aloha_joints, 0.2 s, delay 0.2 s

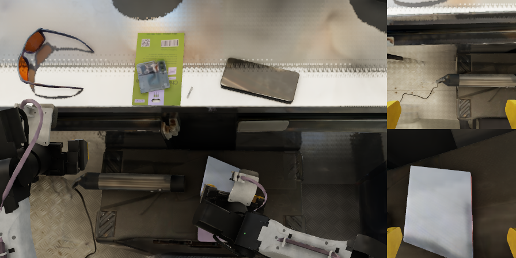R joints 67 99 58 -27 34 76, 224 -7 66, 63 8 -77, -17 -96 -24, 94. L joints 13 76 98 -85 5 12, 266 355 311, 47 2 -88, 0 -100 -2, 94. Camera 32 11 1111, 33 7 -94, 2 -100 -7
[0.225, 1.321, 1.710, -1.482, 0.095, 0.213, 1.00, 1.177, 1.729, 1.004, -0.463, 0.593, 1.318, 1.00]

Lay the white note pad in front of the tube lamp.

[0.225, 1.321, 1.710, -1.482, 0.095, 0.213, 1.00, 1.187, 1.739, 1.034, -0.453, 0.631, 1.337, 1.00]
